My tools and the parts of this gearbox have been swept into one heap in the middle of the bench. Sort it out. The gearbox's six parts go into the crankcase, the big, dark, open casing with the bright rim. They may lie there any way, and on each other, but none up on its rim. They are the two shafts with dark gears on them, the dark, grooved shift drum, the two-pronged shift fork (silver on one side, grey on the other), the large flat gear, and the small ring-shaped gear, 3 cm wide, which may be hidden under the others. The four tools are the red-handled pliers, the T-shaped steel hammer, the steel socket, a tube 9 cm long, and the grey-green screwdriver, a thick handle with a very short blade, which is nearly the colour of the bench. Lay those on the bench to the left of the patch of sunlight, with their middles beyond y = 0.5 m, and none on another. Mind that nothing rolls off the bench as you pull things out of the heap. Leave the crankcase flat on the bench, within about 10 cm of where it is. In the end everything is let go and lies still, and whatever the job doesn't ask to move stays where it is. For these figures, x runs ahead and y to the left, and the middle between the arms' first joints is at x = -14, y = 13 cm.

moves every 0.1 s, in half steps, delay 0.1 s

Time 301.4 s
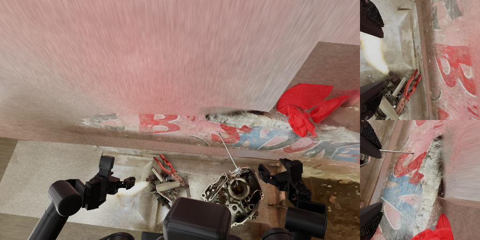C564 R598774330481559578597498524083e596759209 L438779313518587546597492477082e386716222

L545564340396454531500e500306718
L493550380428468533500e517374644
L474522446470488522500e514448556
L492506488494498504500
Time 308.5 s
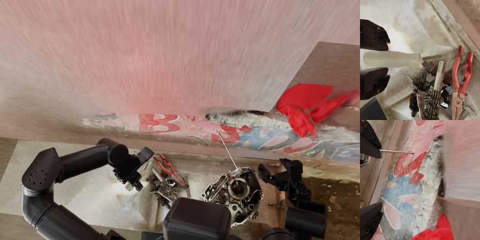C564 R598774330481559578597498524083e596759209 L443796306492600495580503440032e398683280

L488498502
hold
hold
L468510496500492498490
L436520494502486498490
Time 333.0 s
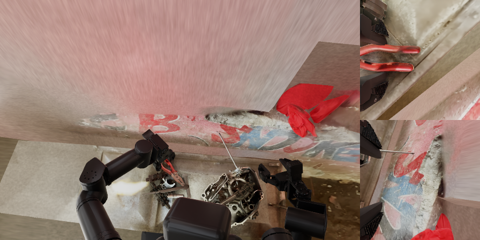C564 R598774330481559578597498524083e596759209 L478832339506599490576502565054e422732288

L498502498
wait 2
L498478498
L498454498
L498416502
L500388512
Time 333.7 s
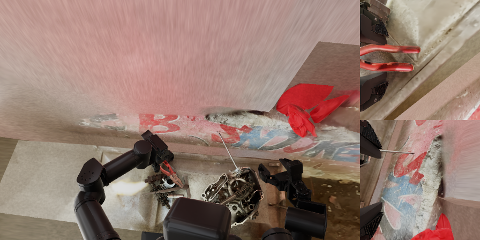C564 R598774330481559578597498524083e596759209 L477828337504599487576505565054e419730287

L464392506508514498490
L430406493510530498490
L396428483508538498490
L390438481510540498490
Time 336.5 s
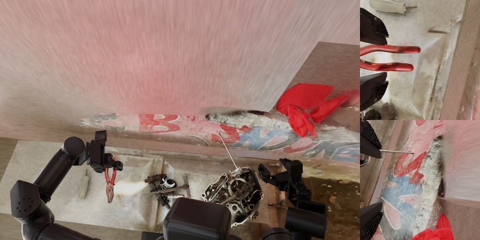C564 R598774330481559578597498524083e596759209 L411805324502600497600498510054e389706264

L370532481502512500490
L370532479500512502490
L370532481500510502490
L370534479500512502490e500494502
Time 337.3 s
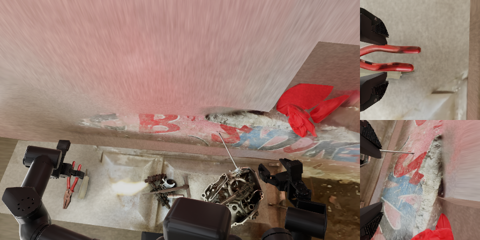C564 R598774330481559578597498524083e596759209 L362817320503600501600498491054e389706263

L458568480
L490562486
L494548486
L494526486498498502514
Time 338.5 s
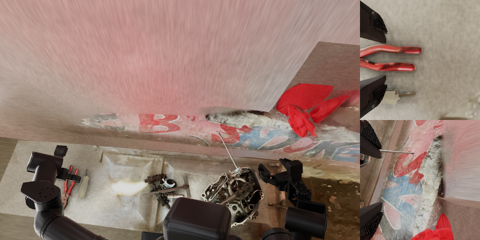C564 R598774330481559578597498524083e596759209 L355830318502600500599498489066e394714269

hold
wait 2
L502460500
L502418500
L544408502506512500500
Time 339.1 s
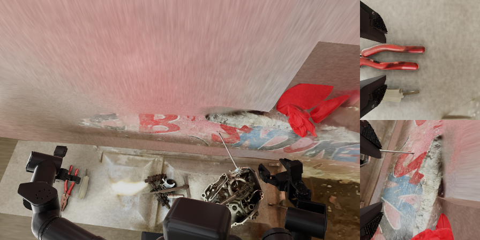C564 R598774330481559578597498524083e596759209 L355826316501600498599498489066e392712266

L590420499508526500500
L632452493508536496492
L640474495510540498492
L646488485508540498489
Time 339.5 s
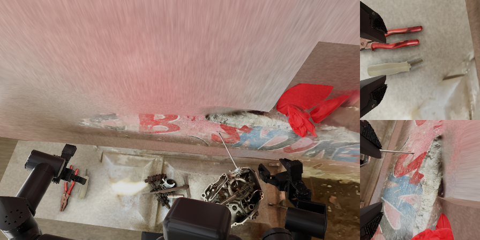C564 R598774330481559578597498524083e596759209 L372814314500600502596500471063e384702253

L644488483508540498493
L644488483508540496491
L644488481506540498494
L642490479506540498491
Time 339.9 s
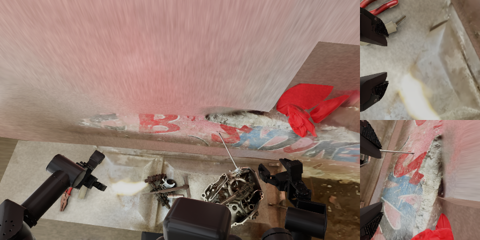C564 R598774330481559578597498524083e596759209 L400812310502600507584502446053e383700247

L646492479506540498494
L644492477506540498492
L646492477506540498494
L644492477506540498491
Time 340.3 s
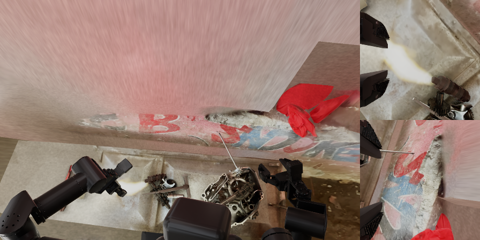C564 R598774330481559578597498524083e596759209 L428811306504599511566505425045e384702253

L644492475506540498494
L644492477506542500491e547512596
L644494475504542500494e561512606
L642498477506542500493
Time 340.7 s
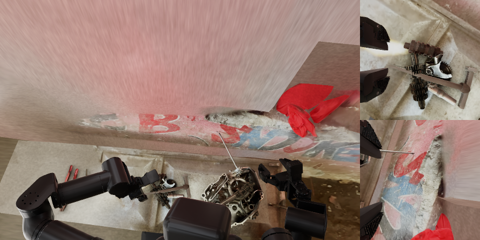C564 R598774330481559578597498524083e596759209 L456810301508599514543509410036e392706269

L642502477506540498500
L640508471504540498500
L636512475504538500500
L614512479504532500500
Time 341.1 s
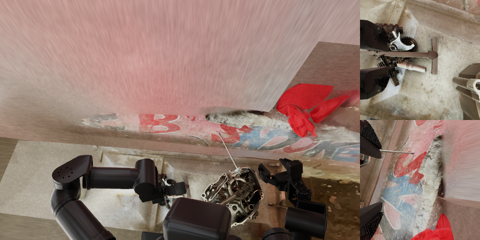C564 R598774330481559578597498524083e596759209 L483811297512598515517513402031e409711288

L592510483504526498500
L548506494502514500500
L516502498e520494512
Le504490506
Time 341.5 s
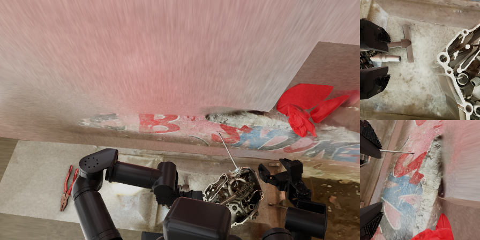C564 R598774330481559578597498524083e596759209 L498813294514598515502515401031e424715297

hold
hold
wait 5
L506526506502504500500
L510554512502508500500
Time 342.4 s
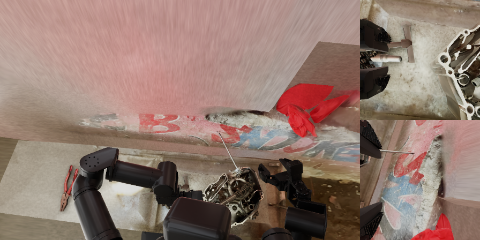C564 R598774330481559578597498524083e596759209 L499813295514598516502516401031e424714297

L506564506500506500495
L502556502500502500495
L502544500
L502536498
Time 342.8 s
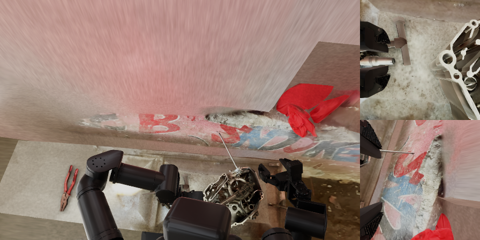C564 R598774330481559578597498524083e596759209 L500823297515597517499517401027e427718297

L500520498498500502474
L498512496498500502474
L500500500500500500481
L500500500500500500482
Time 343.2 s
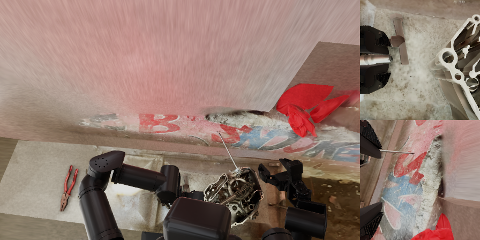C564 R598774330481559578597498524083e596759209 L501825298516597516499517401019e428719297

L500500498500500500482
hold
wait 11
L502500496
L506500492
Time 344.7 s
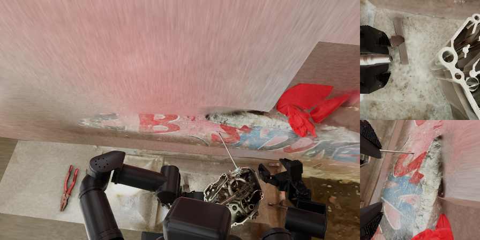C564 R598774330481559578597498524083e596759209 L501825297516597517499517401019e428720297

L508500488
L506500492
L504500496498500500514
L504500498498500500505
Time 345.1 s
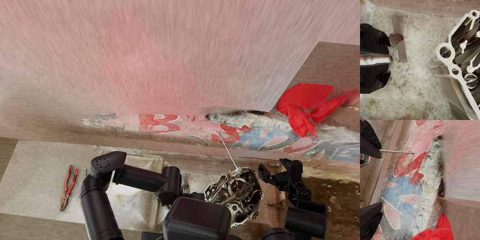C564 R598774330481559578597498524083e596759209 L502826296515597517499517402019e429721297

hold
hold
hold
hold
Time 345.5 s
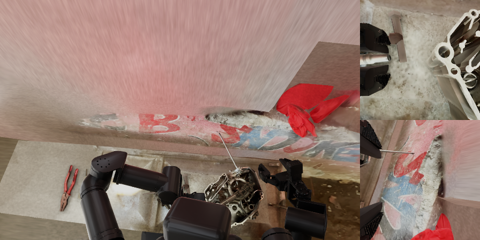C564 R598774330481559578597498524083e596759209 L502826296515598516498517401024e429721297

L500502500
L500506500
L500510500
L500510498
L498508496500500500477
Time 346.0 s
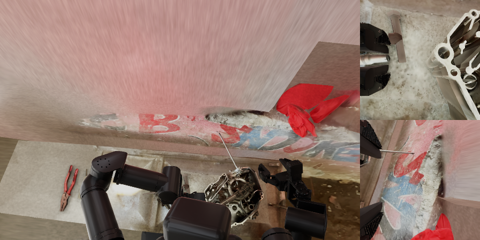C564 R598774330481559578597498524083e596759209 L503826296515597516499517401024e429721297

L498504498500500500477
L498502498500500500483
L498502498500500500483
L498502498500500500483
L498502498
L498502498
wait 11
L502478496
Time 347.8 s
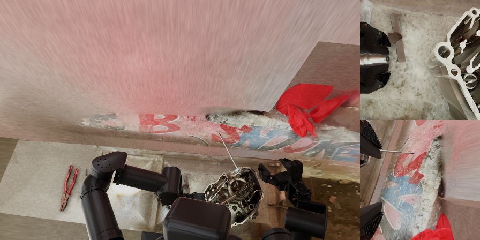C564 R598774330481559578597498524083e596759209 L503827296516597516499517401019e429721297

L504454494
L498420498
L488400510
L460416516500478498490
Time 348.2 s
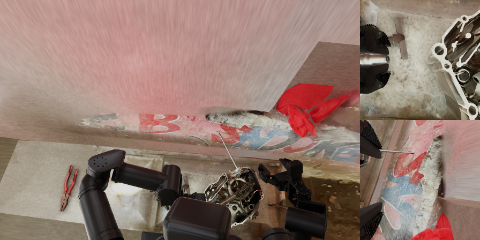C564 R598774330481559578597498524083e596759209 L502817294515598515499515401019e427717297

L436440518496456500490
L410460513492446500490
L404464513492444498490
L394466515492444500490
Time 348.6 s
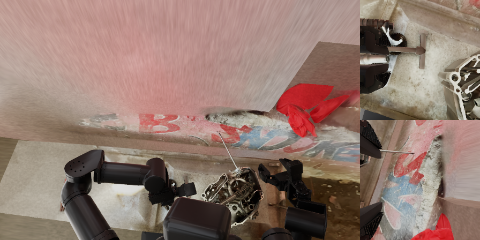C564 R598774330481559578597498524083e596759209 L487806295510598514528511405019e413711291

L396466515492444500490e413456427
L398466517494446500490
L398468515494448500490
L418474511494456500490
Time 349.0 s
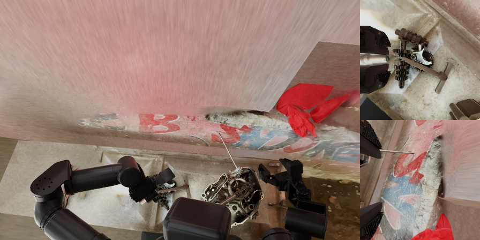C564 R598774330481559578597498524083e596759209 L466800297505599511562505422019e396704277

L438480510496466500490
L468488508498482500490
L488492508
L500494504
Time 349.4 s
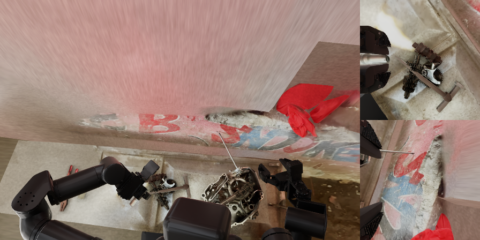C564 R598774330481559578597498524083e596759209 L456798298503600508576503435019e390701267

L500496504
L500496504
L500496504
L500498504
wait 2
L470508510500492500490
L440518520498484500490
L404530531496476502490
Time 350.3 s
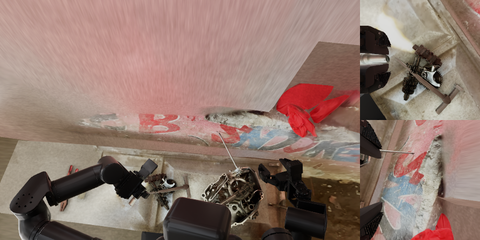C564 R598774330481559578597498524083e596759209 L453798300504600508578503438019e389701265

L390536533496472500490
L380540535496468502490
L382540533494468502490
L382540533494468500490
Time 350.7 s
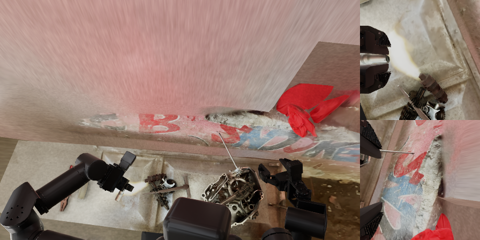C564 R598774330481559578597498524083e596759209 L431805307502600506589501454019e385700257

L380540531494468502490
L378540531494468502490
L382540529494470502490
L390544527494472502490
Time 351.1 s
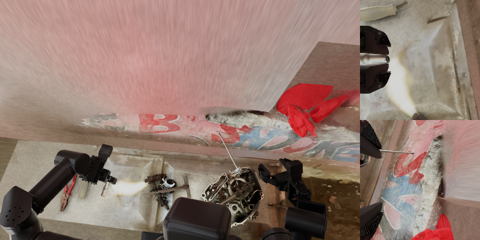C564 R598774330481559578597498524083e596759209 L408812315501600503597500475019e385701257

L400548525494472500490
L436558514496482502490
L468568502498494502490
L496560492
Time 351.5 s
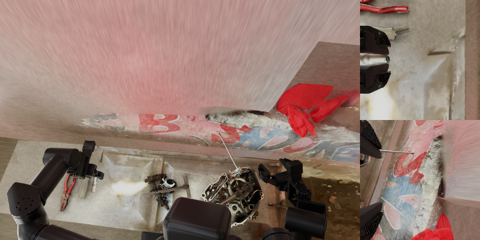C564 R598774330481559578597498524083e596759209 L392821320500600502599500490019e388704263

L494548490
L498526494498500500514
L500514492498500500514
L498506494498500500512
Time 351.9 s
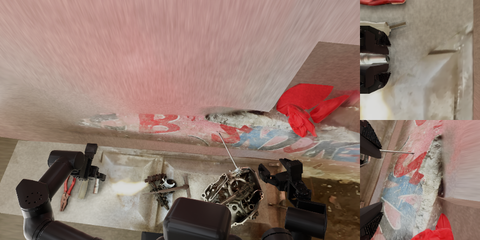C564 R598774330481559578597498524083e596759209 L391828320501600501599500490022e390707265

L500504494498500500506e502494506
L500504494
hold
hold
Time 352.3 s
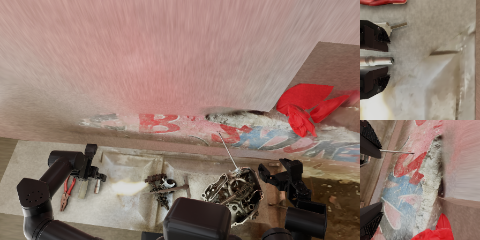C564 R598774330481559578597498524083e596759209 L391829319500600500600500490031e390706266

hold
L502464500
L504426500
L538412504502514502500
L578418501502526502500
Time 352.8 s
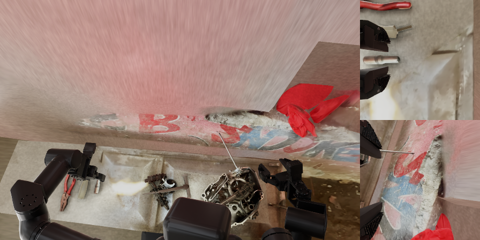C564 R598774330481559578597498524083e596759209 L392821318499600499599500488031e388703264

L618450495500538500500
L626476493500542500500
L636492487498544500500
L634492487498544500500
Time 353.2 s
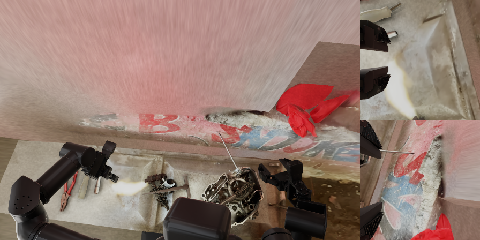C564 R598774330481559578597498524083e596759209 L414812317498600499593502463031e389701265

L636494487496544502500
L634494485496544502500
L636496483496544502500
L632496483496544502500
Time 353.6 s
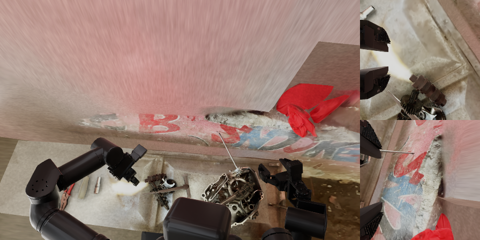C564 R598774330481559578597498524083e596759209 L441811315496600498577502437031e397702278

L632498483496544502500e583494583
L630498483498544502500e595492581
L628502485498544504500
L628504485498544504500
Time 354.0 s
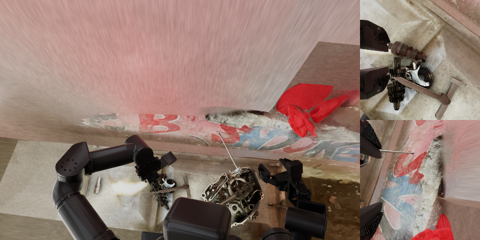C564 R598774330481559578597498524083e596759209 L468810311495600498554501416031e415702294

L624510485498542504500
L624514485496542502500
L602514489498534502500
L580512493500526502500e594498519
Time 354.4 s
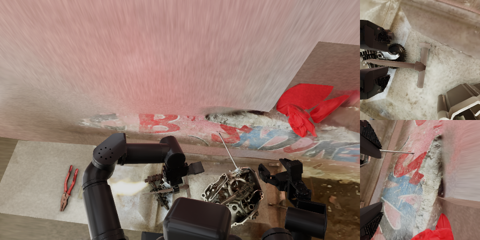C564 R598774330481559578597498524083e596759209 L493812308492600498528500404031e438704304

L538508498500514502500e550492510
L508502504
L490500506
L492500504
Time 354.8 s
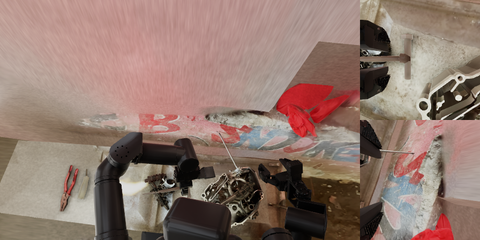C564 R598774330481559578597498524083e596759209 L502813307492600498519500402031e448704306

L492500504
L492500504
L496500502
hold
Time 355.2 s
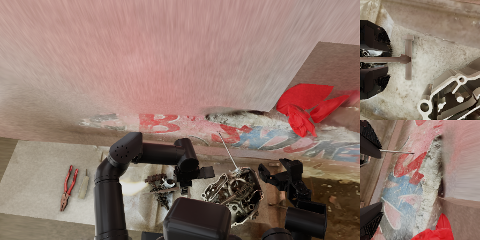C564 R598774330481559578597498524083e596759209 L501813308492600499519500402031e448704306

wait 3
L496528500
L492558498500496500500
L492566490
L496558488
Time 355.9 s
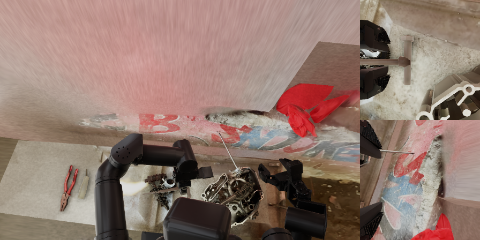C564 R598774330481559578597498524083e596759209 L499820309491600499520501402031e448707306

L500542492
L498534492
L500520494498500500469e498528492
L500510494498500500469e496524494
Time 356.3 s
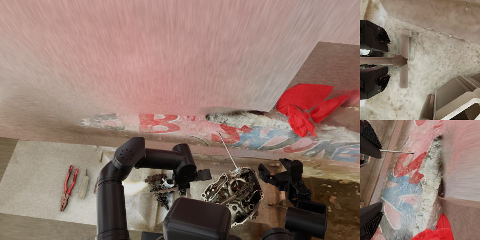C564 R598774330481559578597498524083e596759209 L498827308491600499521501402028e449712305

L506504494498500498477
L506502498500500498489
L504502498500500500489
L504502498500500500489
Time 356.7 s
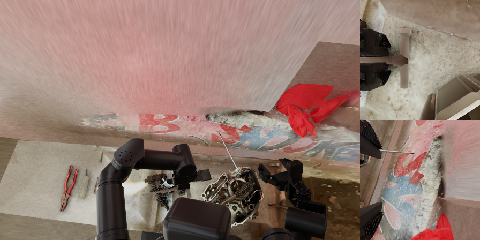C564 R598774330481559578597498524083e596759209 L498828307491600498521500402012e448714304

hold
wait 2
L502474496
L502448494
L492414496500498498490
